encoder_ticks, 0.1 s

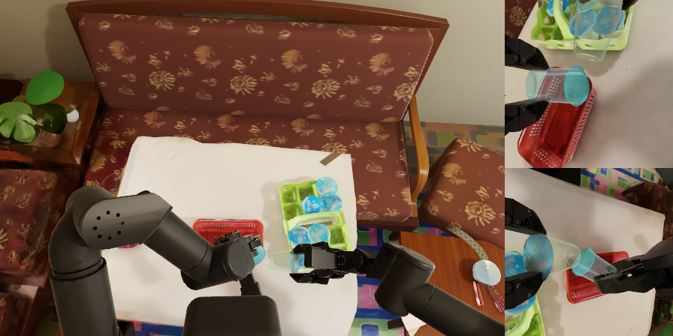R joints -54 -93 66 -147 -43 31 36, 293 -143 176, 11 60 -79, 99 -1 12, 54. L joints 44 175 52 -141 38 47 -22, 339 -7 166, 38 -9 -92, -33 92 -23, 43. Camera 58 -40 1220, 45 3 -90, 6 -100 0
1433,992,2803,370,1564,2395,2454,54,2554,4036,2641,447,2479,2577,1793,43

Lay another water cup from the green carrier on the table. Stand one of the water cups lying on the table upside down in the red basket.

1486,935,2873,388,1577,2270,2405,43,2548,4073,2636,438,2459,2608,1788,32
